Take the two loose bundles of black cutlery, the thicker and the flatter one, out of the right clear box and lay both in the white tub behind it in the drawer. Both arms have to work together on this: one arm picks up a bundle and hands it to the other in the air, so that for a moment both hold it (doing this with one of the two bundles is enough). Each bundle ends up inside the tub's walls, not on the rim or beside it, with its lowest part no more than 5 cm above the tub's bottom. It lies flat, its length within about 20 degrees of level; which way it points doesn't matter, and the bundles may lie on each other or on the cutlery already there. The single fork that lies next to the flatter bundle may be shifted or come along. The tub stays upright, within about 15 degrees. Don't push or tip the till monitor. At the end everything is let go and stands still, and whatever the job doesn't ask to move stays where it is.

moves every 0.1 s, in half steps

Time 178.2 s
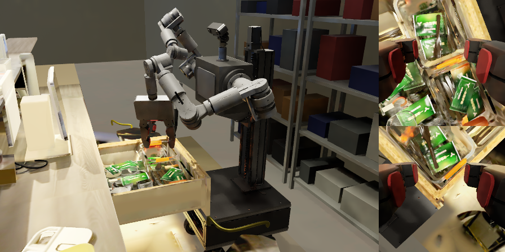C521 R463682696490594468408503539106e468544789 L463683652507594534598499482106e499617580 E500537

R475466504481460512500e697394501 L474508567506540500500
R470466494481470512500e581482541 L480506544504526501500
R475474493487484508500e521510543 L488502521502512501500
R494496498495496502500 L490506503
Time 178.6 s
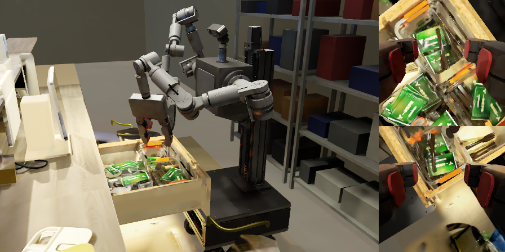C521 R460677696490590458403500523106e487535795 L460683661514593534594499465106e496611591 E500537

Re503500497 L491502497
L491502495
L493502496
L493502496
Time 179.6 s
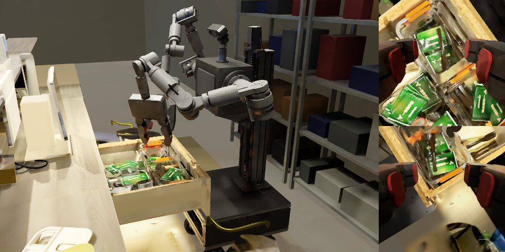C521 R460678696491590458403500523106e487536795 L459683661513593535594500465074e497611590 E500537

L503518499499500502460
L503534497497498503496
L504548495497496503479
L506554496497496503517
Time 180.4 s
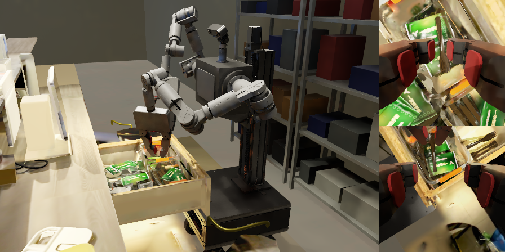C521 R460678696491590458403500523106e487536795 L461703661508594532595502469044e499627586 E500537

L504562518500500500509
L504546514
L503532510
L502522507500500500513
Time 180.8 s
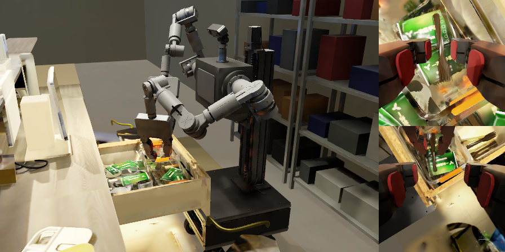C521 R460678696491590458403500523106e487536795 L462711664508594532595502469053e500632587 E500537

L501520504
L501518504500500500505
L501518504500500500505
L501514503
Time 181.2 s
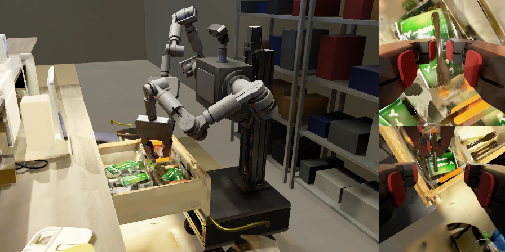C521 R460678696491590458403500523106e487536795 L462714665508594532595502469042e501634587 E500537

L500510500500500500511
L500506500
L500502500500500500505
hold
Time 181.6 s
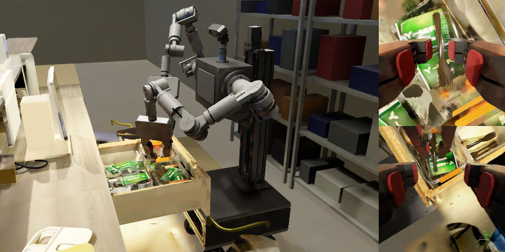C521 R460678696491590458403500523106e487536795 L462714666508594533595503469046e501634588 E500537

hold
L500504500500500500460
L500506500500500500460
L500508500500500500482
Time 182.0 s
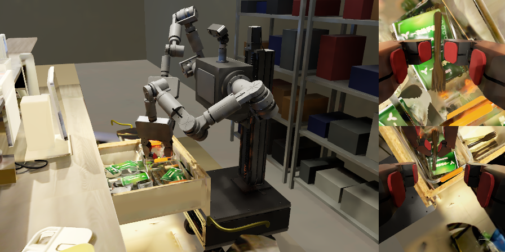C521 R460678696491590458403500523106e487536795 L462715666508594532595503469003e501635588 E500537

L498506499
L498504499
hold
L500494500
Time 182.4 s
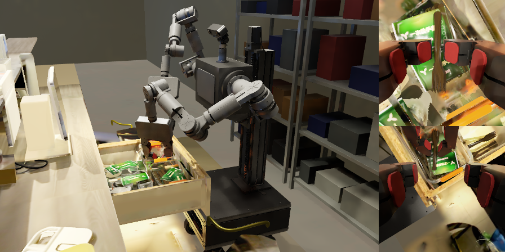C521 R460678696491590458403500523106e487536795 L462715666508594533595503469003e501634588 E500537

L500484500
L498484499500508500498
L498488499500516500498
L494474498500522500498
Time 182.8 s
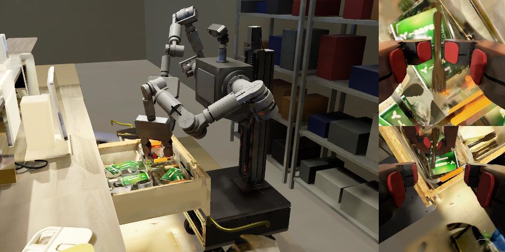C521 R460678696491590458403500522106e487536795 L462713664511595531592502462003e500631589 E500537

L492460499500524500498
L490440499500508500498
L491428497500492500498
L493416496498474499498
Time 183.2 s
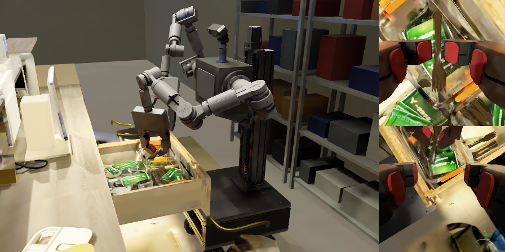C521 R460678696491590458403500523106e487536795 L460700664512595530592501461003e497621592 E500537

L498408495499462497498
L499428496499468497498
L499450496498478499498
L500476500500488500498
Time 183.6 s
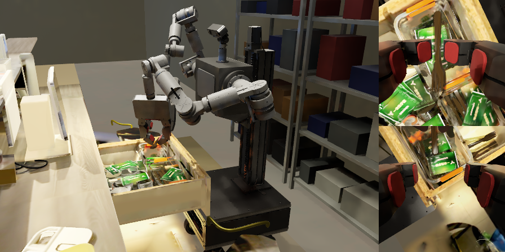C521 R460678696491590458403500523106e487536795 L460686664506595531598500480003e497616590 E500537

L500494500
hold
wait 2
R502498475500498500500
R502496450497496501500
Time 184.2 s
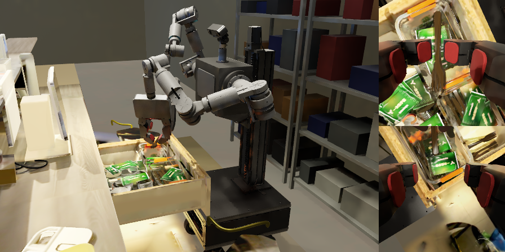C521 R460677693491590458402500522106e486536792 L460686664506595532598500480003e497616590 E500537

R502510427497496501500
R500526413498496499500e454520423
R497540434498496499460e451524433
R495546458500498500460
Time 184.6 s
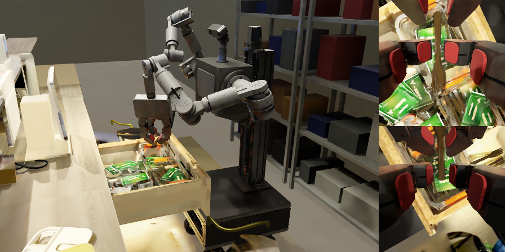C521 R460682677492589456402501519057e480538779 L460686663506595532598500481003e497616590 E500537

R496530480502498501460
R500516494500500500460
R501506498500500500479e479510506
Re475512512
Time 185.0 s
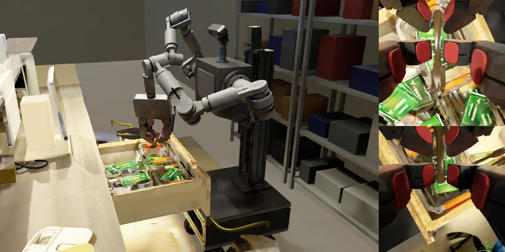C521 R460685676492590456402501520010e478539775 L460685664506594533598500481003e497616590 E500537

R499502497
R498506499
R501506498
R501508496
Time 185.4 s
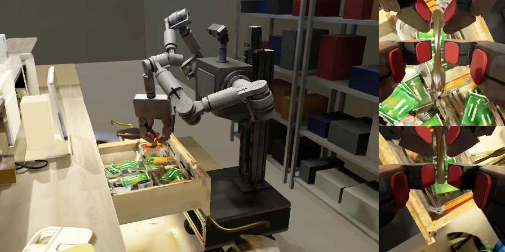C521 R460686676492590457402501520003e476540775 L460685664506594533598500481003e497616590 E500537

R499506497e487508500
R499506497e486508504
R501504498
hold
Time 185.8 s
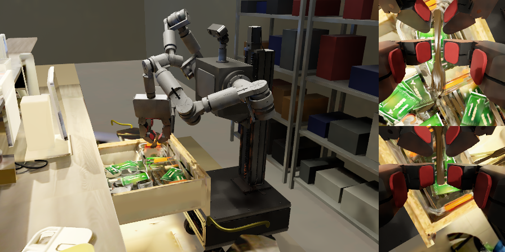C521 R459686675492590456402501520003e475541775 L460685664506594532598500481003e497616590 E500537

hold
hold
L500498500500500500540
L499496497500500500540
L499492496500500500540
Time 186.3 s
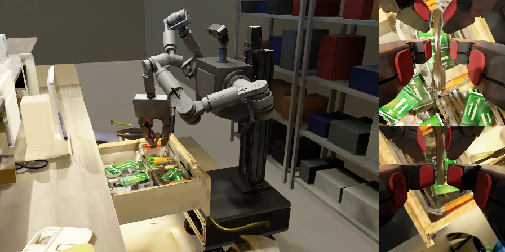C521 R459687675492590457402500519003e475541775 L460685663506594532598500481052e497615589 E500537

L499488496500500500540
L499472489500500500540
L497456484500500500528
R487502495500510500498 L504446457498496499512
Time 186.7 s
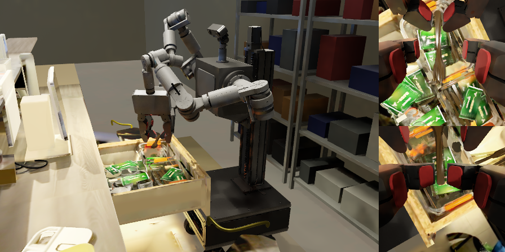C521 R459687675492590457402501520003e476541774 L460678660506595532598500481105e497611588 E500537

R473502493502522501498 L513440431496492501500
R451502488504538499498 L530464400493486502500
R432500477505552498498e530504436 L542490383491482501500
R426504475505560497498 L547504374490480499500
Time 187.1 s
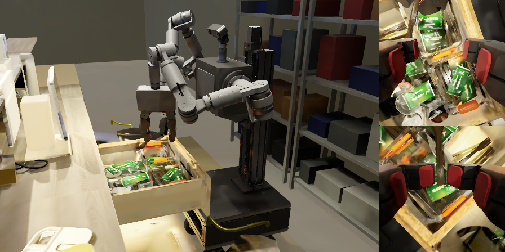C521 R450686672482591462410501544003e481540765 L465671643502596528599501489106e499610577 E500537

R425506479505560497498 L546506376490480499500
R425512479506560496498e490538429 L535504408492484499500
R425516479506560496498e469552430 L524504436494488500500
R429520480506558496498 L510502470498494499500
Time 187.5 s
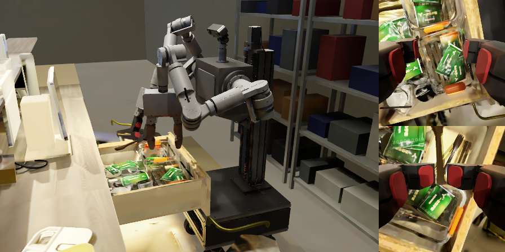C521 R433688667471592476438501579003e481547750 L472672622500598522600500501106e503613564 E500537

R429522480504558495498 L504502493
R448518486502544494498
R462514493501530496498
R482508498503514499498e466544488
